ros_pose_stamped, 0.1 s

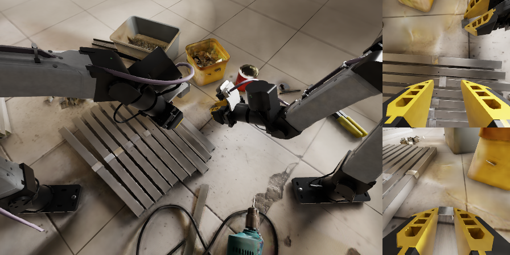R 279 -100 26, 54 68 -50, 78 -62 0, 25. L 214 52 95, 30 -30 -91, -71 -71 0, 47. Camera -86 0 547, 49 -2 -87, -3 -100 1
right_pose: {position: {x: 0.2786, y: -0.0995, z: 0.0256}, orientation: {x: -0.780, y: -0.376, z: -0.449, w: 0.218}}
right_gripper: {position: 0.0246}
left_pose: {position: {x: 0.2141, y: 0.0519, z: 0.0950}, orientation: {x: 0.901, y: -0.374, z: 0.201, w: 0.084}}
left_gripper: {position: 0.0474}

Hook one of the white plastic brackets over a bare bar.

right_pose: {position: {x: 0.2786, y: -0.0996, z: 0.0255}, orientation: {x: -0.781, y: -0.376, z: -0.449, w: 0.218}}
right_gripper: {position: 0.0505}
left_pose: {position: {x: 0.2141, y: 0.0520, z: 0.0949}, orientation: {x: 0.901, y: -0.375, z: 0.201, w: 0.084}}
